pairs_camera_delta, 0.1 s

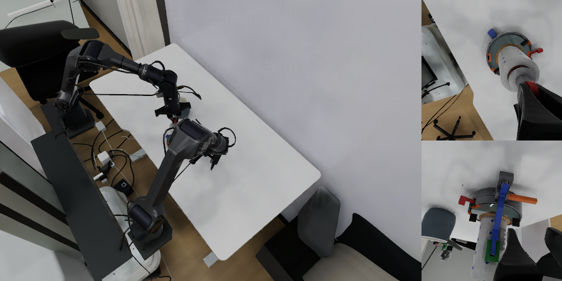R -85 39 1165, -55 8 83, -43 83 -36, 38. L -152 -88 1130, -1 54 84, 95 -25 17, 8. Camera 1095, 0 -55 -84

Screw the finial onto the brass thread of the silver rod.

R: position x=+28 y=+7 z=+49 rotation rx=-8.8 ry=+5.0 rz=+5.1 grip=+1 | L: position x=+0 y=+0 z=+0 grip=-8
